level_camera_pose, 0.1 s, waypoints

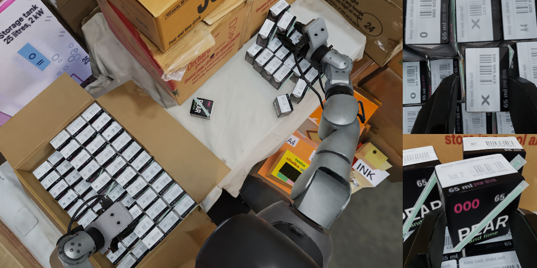R 227 763 427, -61 28 74, 77 0 64, 44. L -163 745 -49, 46 82 35, 64 -4 -77, 34. Camera 854, 0 98 19, 100 0 0
R557691357439528574577500564044 L459686238546582535564496423034

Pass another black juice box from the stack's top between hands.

R557688356439527574577500563036 L459685238547582534564496423033
